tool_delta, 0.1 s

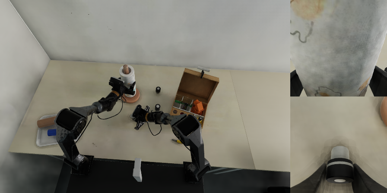R -51 1001 398, -60 75 29, 44 0 90, 33. L -100 841 569, 43 28 86, 89 0 -45, 81. Camera 1021, 1 88 48, 100 -1 0

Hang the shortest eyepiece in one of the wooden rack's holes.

R500500500500500500467 L490500500500498500460
